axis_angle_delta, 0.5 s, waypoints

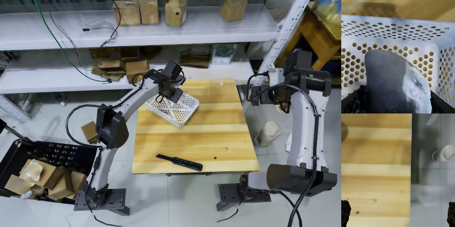R 277 -363 311, 47 -2 -88, -3 -100 1, 94. L 439 -29 148, 38 -26 -89, -58 -81 -1, 52. Camera -146 0 876, 55 -1 -83, -4 -100 -2

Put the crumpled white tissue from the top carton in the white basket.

right position: 0.0 0.0 0.0
left position: 0.7 -0.5 -8.4; rotation: 0.61 0.80 -0.01 4.6; gripper: 4.2
